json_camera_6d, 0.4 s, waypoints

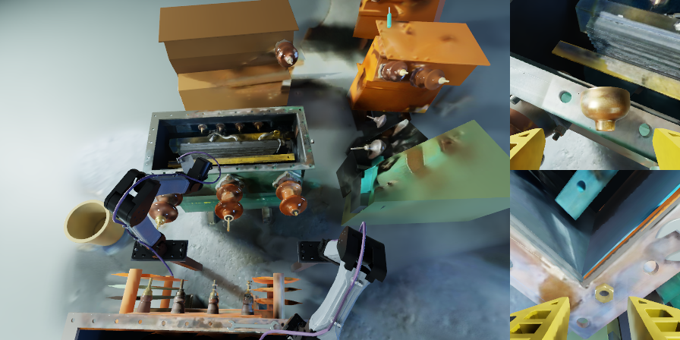R 134 521 768, -3 48 88, -69 -65 33, 38. L -291 11 1089, -35 -24 91, 89 -39 24, 72. Camera 1767, 1 -45 -89
{"right": {"position": [0.134, 0.521, 0.768], "rotation": [-0.724, 0.596, -0.348, -0.690, -0.646, 0.326], "gripper": 0.038}, "left": {"position": [-0.291, 0.011, 1.089], "rotation": [-0.299, -0.889, -0.347, 0.889, -0.392, 0.236], "gripper": 0.072}}

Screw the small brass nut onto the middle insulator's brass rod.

{"right": {"position": [0.136, 0.525, 0.791], "rotation": [-0.778, 0.556, -0.292, -0.628, -0.698, 0.345], "gripper": 0.037}, "left": {"position": [-0.291, -0.005, 1.107], "rotation": [-0.303, -0.889, -0.343, 0.900, -0.385, 0.204], "gripper": 0.067}}
